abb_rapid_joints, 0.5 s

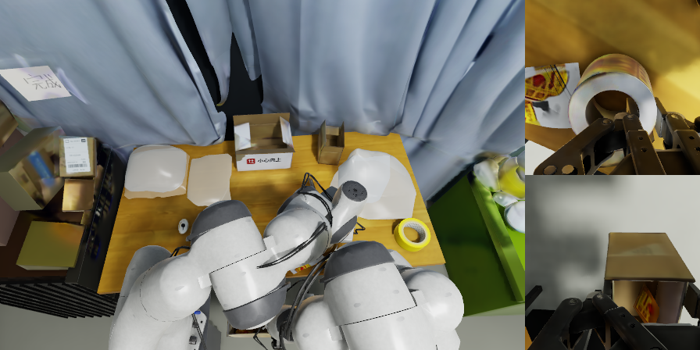R joints 116 18 -13 -172 15 195 -2, -9 -7 -24, 10 9 -99, -99 0 -10, 67. L joints 87 -33 -149 -118 -27 143 99, 274 -213 41, 0 0 -100, 58 -81 0, 19. Camera -120 28 1127, 51 0 -86, 1 -100 0
T_ROB_R: MoveAbsJ [116.0,18.4,-13.1,-172.2,14.8,194.6,-1.9], vmax, fine, tool0;
T_ROB_R: g_MoveTo 66.5;
T_ROB_L: MoveAbsJ [86.6,-32.6,-149.4,-118.4,-27.5,143.3,99.1], vmax, fine, tool0;
T_ROB_L: g_MoveTo 19.4;

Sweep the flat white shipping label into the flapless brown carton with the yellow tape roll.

T_ROB_R: MoveAbsJ [124.5,18.6,-13.2,-169.6,20.2,190.9,1.3], vmax, fine, tool0;
T_ROB_R: g_MoveTo 66.2;
T_ROB_L: MoveAbsJ [83.9,-33.7,-147.3,-115.3,-27.9,140.1,104.7], vmax, fine, tool0;
T_ROB_L: g_MoveTo 0.2;
